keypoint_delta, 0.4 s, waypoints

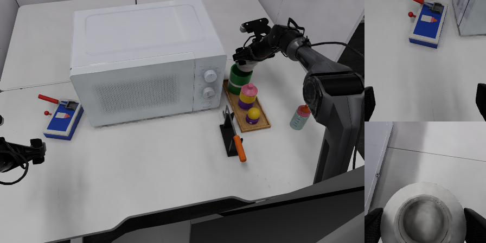R 225 639 748, -19 79 58, 95 -1 33, 76. L -386 576 343, -9 75 65, 99 0 14, 99. Camera 796, 0 80 59, 100 0 0

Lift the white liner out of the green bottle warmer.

R614548520506510485496511486 L500500500504500501495500500
